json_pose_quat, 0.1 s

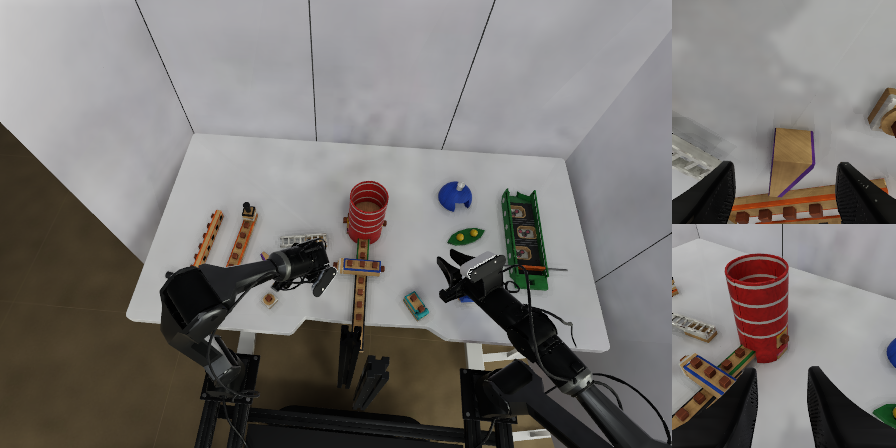R 219 -165 226, 77 52 -37, 56 -83 0, 27. L 239 198 65, 24 38 -89, -87 49 -3, 55. Camera -149 49 993, 49 3 -87, 7 -100 1
{"right": {"position": [0.219, -0.165, 0.226], "rotation": [0.165, -0.791, -0.241, -0.538], "gripper": 0.027}, "left": {"position": [0.239, 0.198, 0.065], "rotation": [0.205, -0.496, 0.838, 0.104], "gripper": 0.055}}

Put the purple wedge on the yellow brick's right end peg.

{"right": {"rotation": [0.165, -0.790, -0.240, -0.539], "gripper": 0.028}, "left": {"position": [0.239, 0.214, 0.051], "rotation": [0.224, -0.445, 0.858, 0.124], "gripper": 0.056}}
